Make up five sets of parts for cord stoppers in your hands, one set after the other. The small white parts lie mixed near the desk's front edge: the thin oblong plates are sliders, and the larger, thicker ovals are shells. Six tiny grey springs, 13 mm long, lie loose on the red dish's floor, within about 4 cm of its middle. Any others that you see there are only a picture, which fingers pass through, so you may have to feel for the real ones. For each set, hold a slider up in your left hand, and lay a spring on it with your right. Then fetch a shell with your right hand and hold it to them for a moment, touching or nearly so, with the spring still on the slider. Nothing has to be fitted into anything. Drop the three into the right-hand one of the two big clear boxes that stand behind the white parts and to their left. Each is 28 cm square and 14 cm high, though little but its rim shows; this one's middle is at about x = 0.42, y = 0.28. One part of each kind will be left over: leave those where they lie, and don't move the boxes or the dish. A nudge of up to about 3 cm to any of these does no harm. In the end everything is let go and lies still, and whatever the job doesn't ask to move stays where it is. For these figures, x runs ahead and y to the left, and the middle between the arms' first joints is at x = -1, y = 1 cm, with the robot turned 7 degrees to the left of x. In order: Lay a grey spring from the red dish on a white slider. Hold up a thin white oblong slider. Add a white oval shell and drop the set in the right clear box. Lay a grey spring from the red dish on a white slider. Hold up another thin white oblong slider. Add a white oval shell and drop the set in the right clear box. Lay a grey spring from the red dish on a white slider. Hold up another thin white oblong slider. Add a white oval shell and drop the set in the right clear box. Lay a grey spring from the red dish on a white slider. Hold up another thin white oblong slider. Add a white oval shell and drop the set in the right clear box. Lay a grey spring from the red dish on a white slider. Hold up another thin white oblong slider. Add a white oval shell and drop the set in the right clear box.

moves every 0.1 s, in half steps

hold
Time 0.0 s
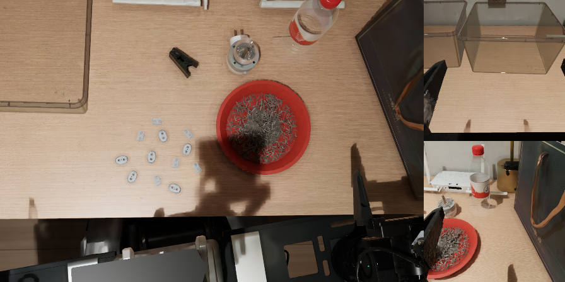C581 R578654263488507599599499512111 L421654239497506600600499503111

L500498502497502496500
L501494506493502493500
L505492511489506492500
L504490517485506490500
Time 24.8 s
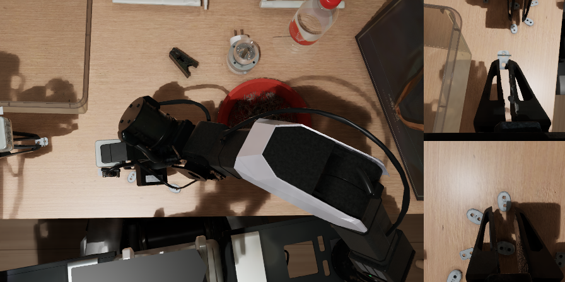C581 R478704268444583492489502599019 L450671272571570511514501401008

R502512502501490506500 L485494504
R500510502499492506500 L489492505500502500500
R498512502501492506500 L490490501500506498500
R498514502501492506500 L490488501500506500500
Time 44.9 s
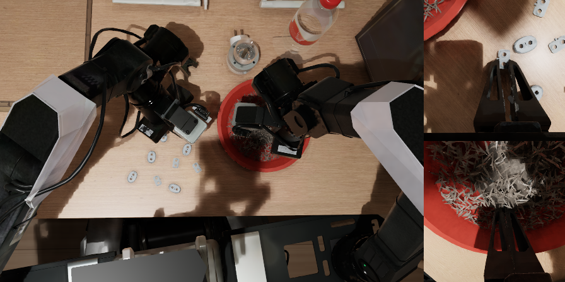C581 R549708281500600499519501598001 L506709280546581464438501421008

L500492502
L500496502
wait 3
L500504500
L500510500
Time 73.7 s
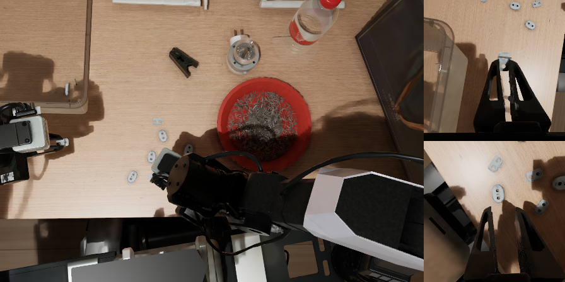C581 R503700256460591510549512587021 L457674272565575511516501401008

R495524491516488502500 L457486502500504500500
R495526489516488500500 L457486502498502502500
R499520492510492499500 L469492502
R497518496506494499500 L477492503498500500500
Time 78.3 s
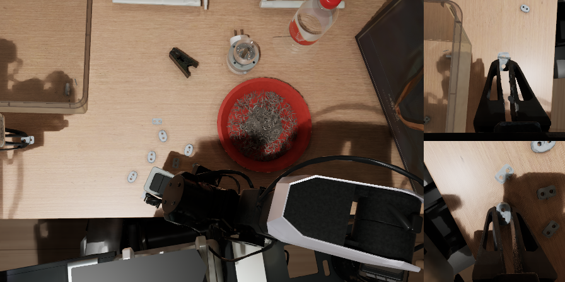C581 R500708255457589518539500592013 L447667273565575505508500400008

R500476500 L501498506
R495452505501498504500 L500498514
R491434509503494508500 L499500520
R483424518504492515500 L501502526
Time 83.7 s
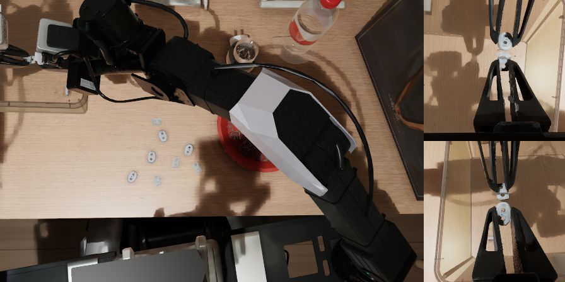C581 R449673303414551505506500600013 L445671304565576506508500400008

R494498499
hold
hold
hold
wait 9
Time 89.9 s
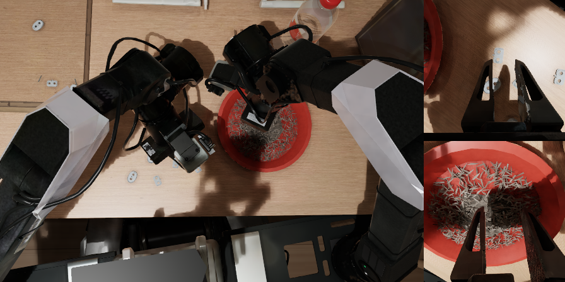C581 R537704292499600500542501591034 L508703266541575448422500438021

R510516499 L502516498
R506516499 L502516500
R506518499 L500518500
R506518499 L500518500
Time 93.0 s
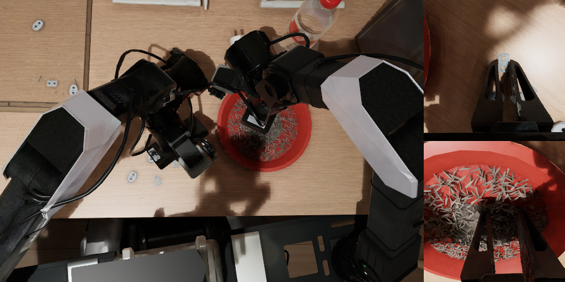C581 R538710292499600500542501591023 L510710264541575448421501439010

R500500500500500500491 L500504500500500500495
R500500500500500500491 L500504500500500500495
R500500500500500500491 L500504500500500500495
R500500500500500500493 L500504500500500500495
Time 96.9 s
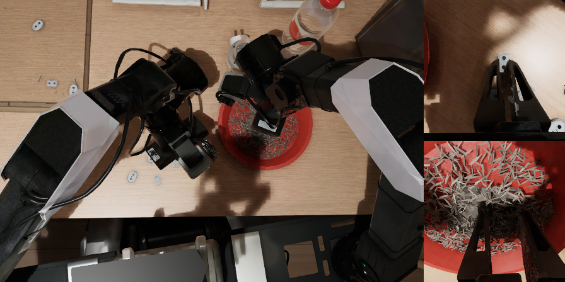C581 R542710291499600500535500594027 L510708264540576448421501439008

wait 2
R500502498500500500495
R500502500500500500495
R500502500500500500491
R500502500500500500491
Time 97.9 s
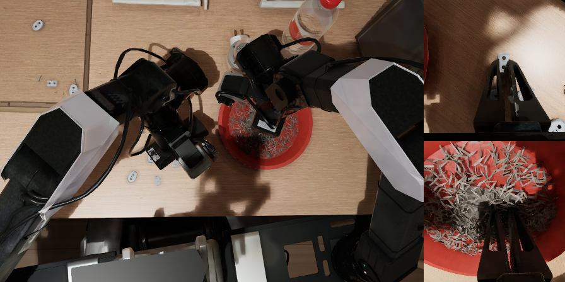C581 R542709291498600500535501594008 L510708264540576448421501439008

R502500500500500500495
R502502500500500498495
R502492500
R502484500
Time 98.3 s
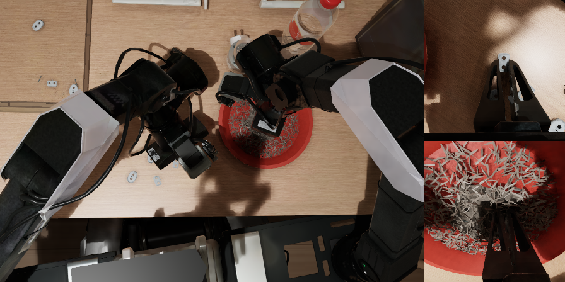C581 R542709291500600499535501594003 L510708264540576448421501439008

R500486500
R498490502502500502506
R498492502
R498494502
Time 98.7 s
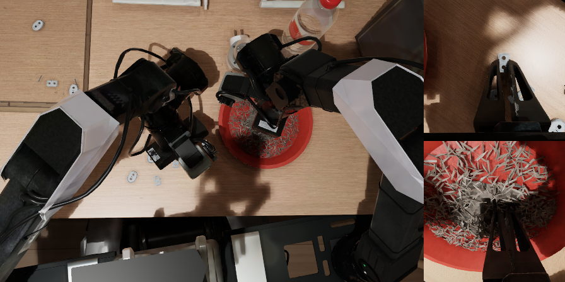C581 R542709291500600499535501594003 L510708264540576448421501439008

R498494502
R498494500
R498496500
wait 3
R500494500 L500498500
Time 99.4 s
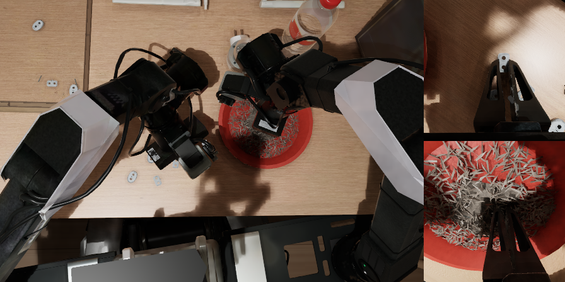C581 R542708291499600500535500594003 L510708264540576448421501439008

R498488500 L500494500
R496478501496506501500 L498488500500490500500
R496470501492510503500 L496484499498482500500
R490458503489516507500 L490476501498472498500
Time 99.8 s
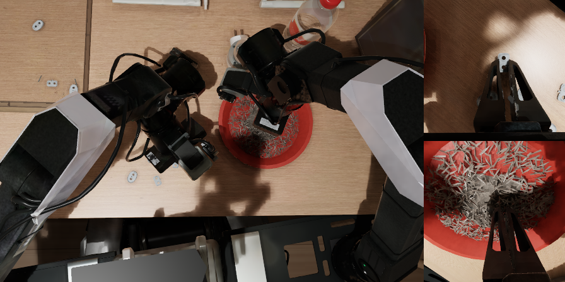C581 R542704290499600495539505592003 L510707263544575450426499432008

R486450502487520508500 L489468505501464496500
R476450501487522508500 L485464506503462496500
R470454498487522508500 L485460510503462494500
R464462495487520510500 L482462512503462494500
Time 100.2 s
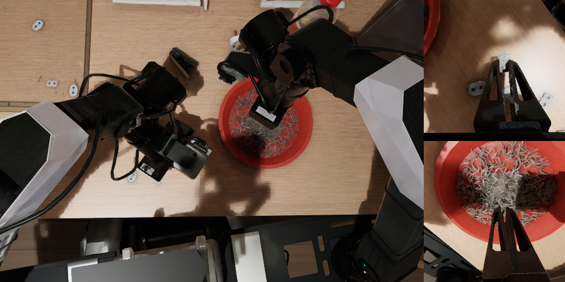C581 R539695289493599487552515584003 L508703263555574461444498417008

R459466492487520510500 L482466514504462497500
R455472490487520510500 L482468516504462497500
R451478487487520510500 L482468516503462496500
R451486487487520510500 L480472515503462496500
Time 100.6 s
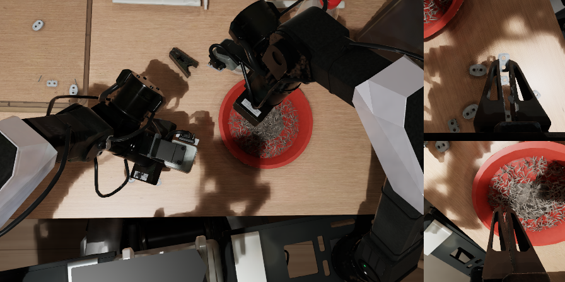C581 R529689287481596479564528572003 L505698266565573479472498404008

R450488485486520512500 L482474518504462497500
R450492485486520512500 L482476518504462497500
R450494485488518513500 L482476518504462497500
R450498483488518513500 L482478518503462496500
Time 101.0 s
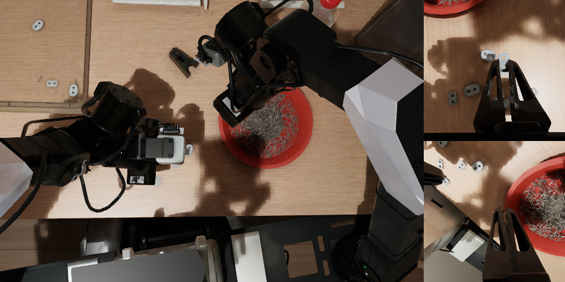C581 R521687285471592475570539560003 L502695269569572497496499400008

R450500481488520515500 L483480518503462496500
R454504480490518513500 L485484518504466497500
R462508481490514511500 L488486515504470497500
R470506484493512509500 L492490511502476498500
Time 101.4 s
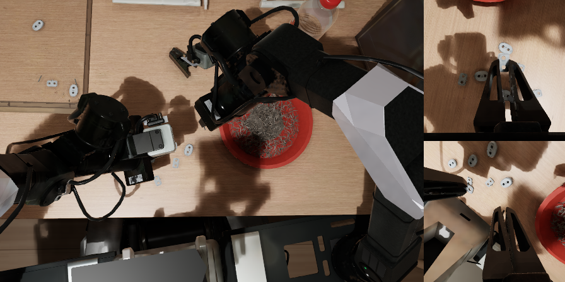C581 R511687282458587473574550546003 L499693274568571517524500403008

R478506487495508505500 L497494508502480498500
R481506487497506506500 L501498506502482498500
R483506490497504506500 L503500504500486500500
R487506490497504504500 L504502503500488500500
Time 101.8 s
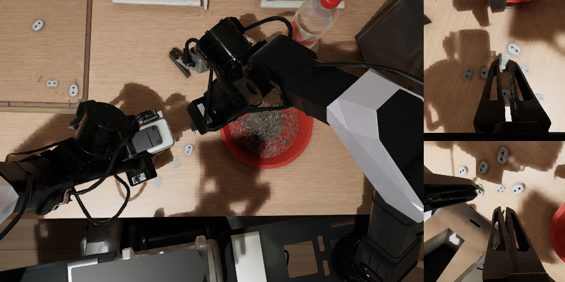C581 R508688280454585474574553542003 L498692275566571525536500407008

R489506490 L504500503502490498500
R489506490 L504504501502488500500
R487506490 L506506501500482500500
R491506493 L506506497500488500500
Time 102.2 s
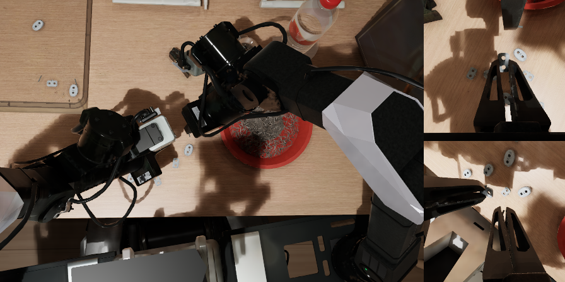C581 R505688279453584474574554540003 L498692277564569534546500411008

R495506495 L505504495
R498506498 L503504496
R500504498
R500504498
R500504498
R500504498
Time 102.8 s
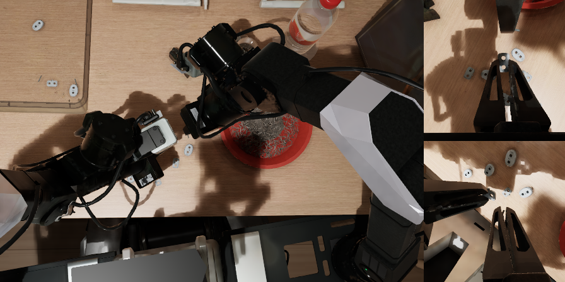C581 R505689279453584474574554541002 L499692276563570534547500412008

hold
hold
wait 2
R490504499511496506500
R482506500521494511500
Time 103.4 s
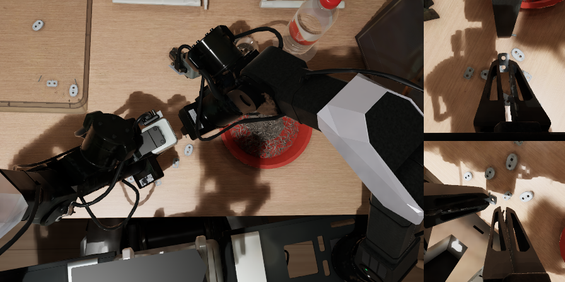C581 R504690279452584475573554542002 L499692276563570534547501412008

R486504496519494509500
R490500497509496505500
R488502496
R486504496
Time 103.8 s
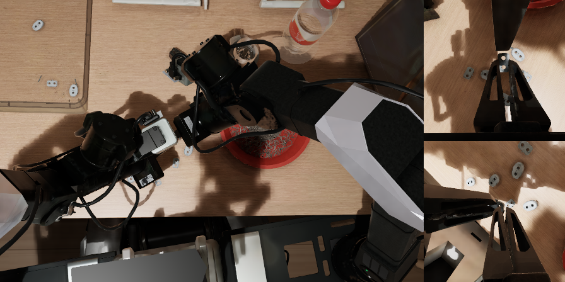C581 R501691278448583481569554548002 L499692276563570534547501412008

R486506496
R490506499
R494504501
hold
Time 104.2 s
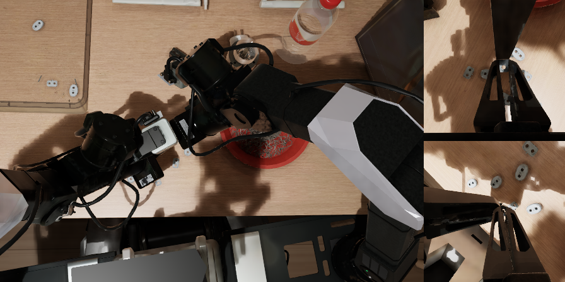C581 R499692277449584480569554549002 L499693276563570534547501412008

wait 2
R497498504
R497498506
R497500504
hold
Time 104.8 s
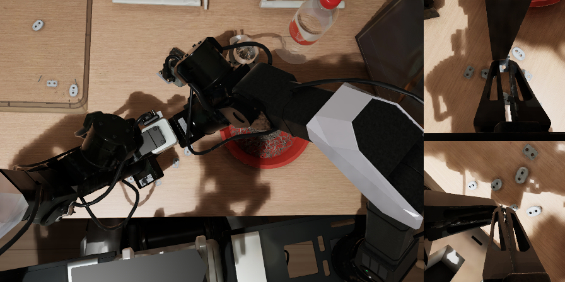C581 R499692278449584481569554549002 L499693276563570534547501412008

hold
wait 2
R500500502500500500514
R500500502502500500506
hold
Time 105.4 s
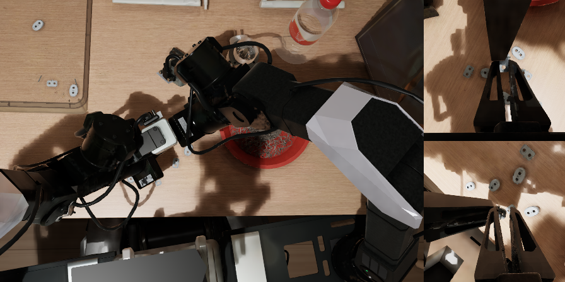C581 R499692278449584481570553549010 L498693276562570534547501412008

hold
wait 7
R502496500
R506492501
R510484503 L496494497500504500500
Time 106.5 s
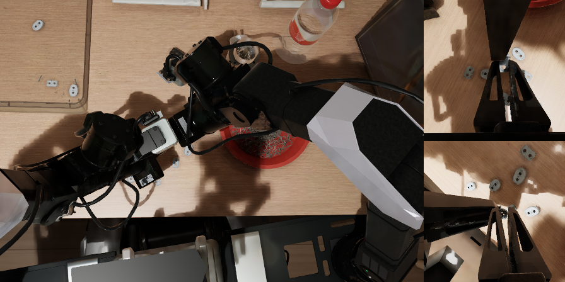C581 R499692278449584481569553549007 L499693276563570534547500412008

R511480506 L491488495500506500500
R512478504506506497500 L474478495500510500500
R512478502513510496500 L460468495500512500500
R503496492519512492500 L439462500502510500500
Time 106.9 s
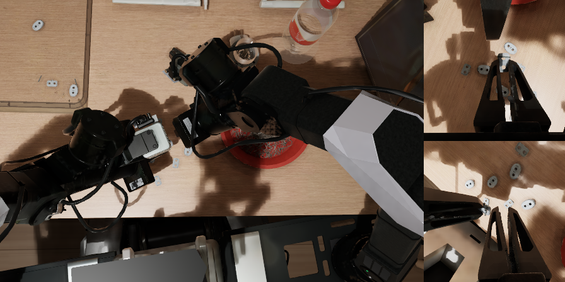C581 R501688278451586489573548549007 L496689273567570527538500407008

R490516485524514489500 L427460500502508500500
R490518483515508492500 L441470504
R492520485513508494508 L438472508502502500500
R491522495517514490508 L429474503502508500500
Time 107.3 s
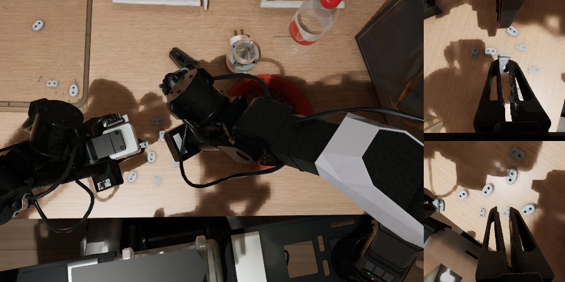C581 R499692277456590505580537548011 L486683272569569522530500405008

R491522491515510490505 L427478504500504502500
R489524489513510490505 L424476510500502500500
R491528495516514488505 L420478508500504500500
R491526495514510488500 L426480512502500500500
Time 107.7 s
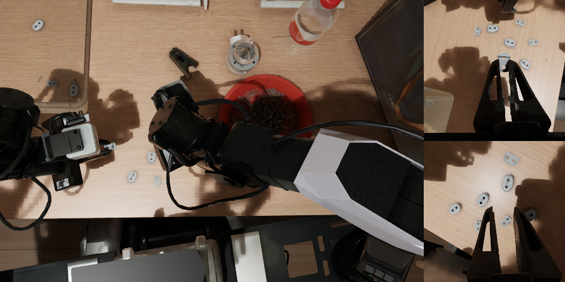C581 R498695276463591517586527544018 L475680271570569516523499403008

R491526495514512488505 L424480512502500502500
R490528501518516488505 L418478507500504502500
R488526498515512490500 L424480508500500502500
R490526503514512488500 L430480511500500502500
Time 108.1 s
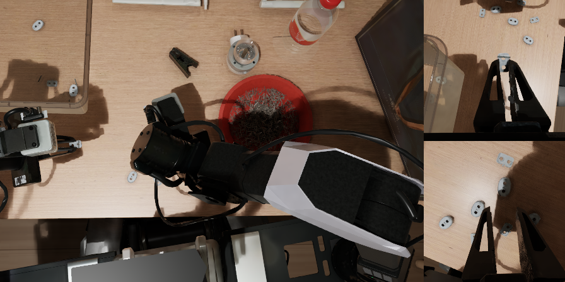C581 R496701275473591530591514538022 L462676272571569513518500402008

R491524507514514488500 L437480506500502500500
R491522505511512489500 L442482508500500500500
R496516503507508493500 L459492507
R495514505505506495500 L467492506498500502500
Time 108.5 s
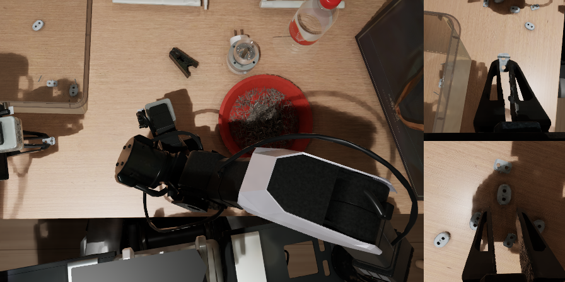C581 R495704276482590539595506531022 L453672273572569512515501401008

R497512508507506495500 L474490501498504502500
R497514506505506495500 L475490503498504502500
R497512504505506495500 L480492501
R497508508504506497500 L482494502498502500500
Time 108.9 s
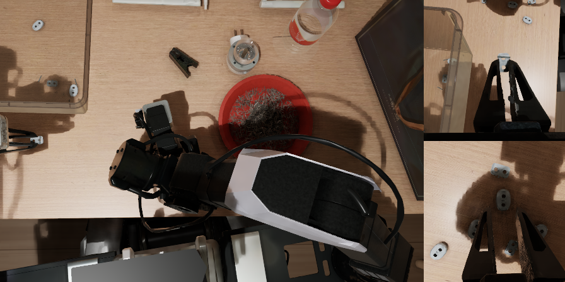C581 R495707277487589544596501527022 L449670273572569508510502401008

R497506504 L486498500
R499506506 L488496500498500500500
R499508506 L490492499498504500500
R499508508 L490490499
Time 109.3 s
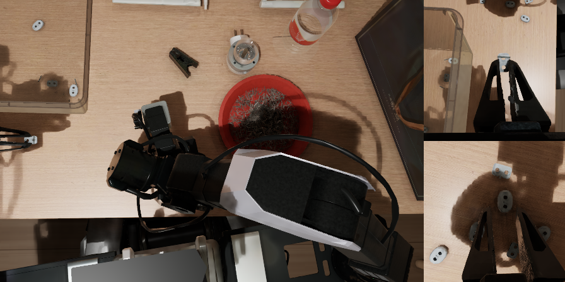C581 R494708277487589544596500527022 L448668273572569506507502400008

R501506506 L492496501
R499502504 L494500499
L496502497
L498502498
R501502504
L498502498
L498502498
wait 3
R499504504
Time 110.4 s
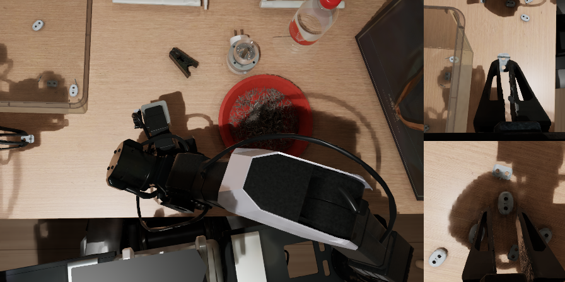C581 R494708277488589544596500526022 L447667273572569506508501400008

R501508508500500498500
R503510510
R501510510
R499506506500500500495
